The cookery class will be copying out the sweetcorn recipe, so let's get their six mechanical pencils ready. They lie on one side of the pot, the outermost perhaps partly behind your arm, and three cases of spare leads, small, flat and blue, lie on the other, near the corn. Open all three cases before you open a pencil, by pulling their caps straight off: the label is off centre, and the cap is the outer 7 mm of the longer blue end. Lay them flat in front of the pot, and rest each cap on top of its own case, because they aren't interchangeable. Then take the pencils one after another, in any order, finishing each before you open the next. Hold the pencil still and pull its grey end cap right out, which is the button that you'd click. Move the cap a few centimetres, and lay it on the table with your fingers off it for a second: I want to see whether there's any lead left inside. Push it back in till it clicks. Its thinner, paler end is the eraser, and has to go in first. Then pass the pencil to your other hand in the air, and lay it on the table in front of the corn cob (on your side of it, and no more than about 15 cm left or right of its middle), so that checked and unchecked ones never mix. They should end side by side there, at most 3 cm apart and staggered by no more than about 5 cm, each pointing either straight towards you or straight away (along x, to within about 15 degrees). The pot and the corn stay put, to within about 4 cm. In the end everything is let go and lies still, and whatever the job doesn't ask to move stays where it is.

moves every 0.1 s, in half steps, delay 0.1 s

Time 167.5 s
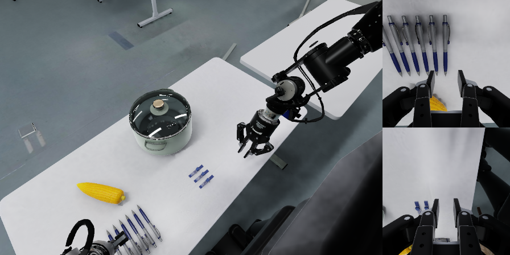C556 R545655326472593476435500576023e604549349 L442662256483597519424500435039e462551205

done
